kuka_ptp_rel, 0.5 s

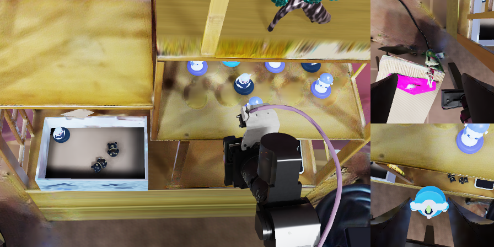R joints 6 53 83 -65 -3 -3, 221 -199 344, 81 15 -57, 18 -98 1, 49. L joints 35 99 124 -93 17 33, 280 391 308, 45 -4 -89, -3 -100 3, 87. Camera -110 -6 1166, 43 -10 -90, -3 -100 9

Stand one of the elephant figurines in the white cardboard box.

R: PTP_REL {A1 24.17, A2 -4.92, A3 -12.37, A4 8.81, A5 11.73, A6 7.00}
R: GRIP(28.3)
